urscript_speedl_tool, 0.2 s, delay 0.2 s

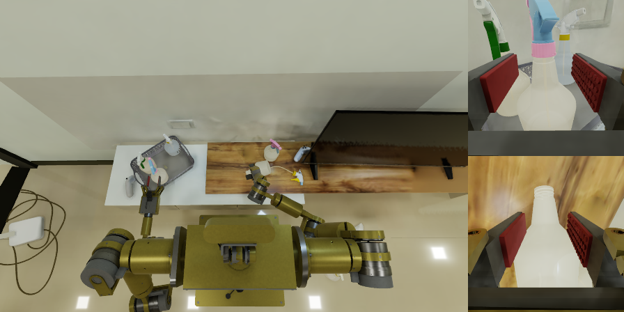R 84 1337 464, -7 89 44, -28 -44 85, 43. L -474 1288 416, 0 4 100, 100 5 0, 53. Camera 1410, -2 92 39, 100 2 0

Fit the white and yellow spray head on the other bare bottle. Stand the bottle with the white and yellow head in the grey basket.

speedl(in_tool([0.002, 0.003, 0.000, 0.00, 0.00, 0.00]), a=5) # right
rq_move(116) # right
speedl(in_tool([0.000, 0.000, 0.000, 0.00, 0.00, 0.00]), a=5) # left
rq_move(85) # left
